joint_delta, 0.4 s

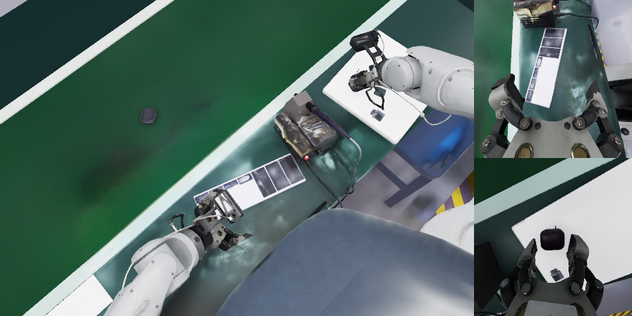R joints -45 -4 19 -72 11 5 25, 378 -655 53, 46 -18 -87, -36 -93 0, 62. L joints 30 -61 -1 -93 52 -22 -14, 332 -104 106, 3 -82 -57, -99 7 -15, 121. Camera 189 18 1017, 25 -23 -94, -68 -73 0

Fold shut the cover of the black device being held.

R514573515416514520531502 L500500500500500500500499
